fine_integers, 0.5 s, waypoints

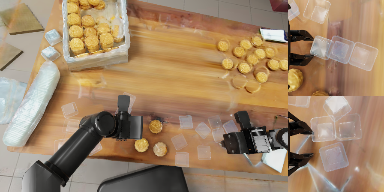R 194 -448 19, 1 0 -100, -25 -97 0, 51. L 439 25 21, 4 -2 -100, -41 -91 0, 41. Camera 347 86 893, 23 -25 -94, -38 -92 15
19404,-44809,1868,-31134,3949,-111,5110,43860,2543,2056,30634,-6608,694,4072

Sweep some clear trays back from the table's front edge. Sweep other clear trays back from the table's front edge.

29923,-47526,1986,-30953,5394,-274,5192,54264,-1440,2526,30258,-5518,3813,4038
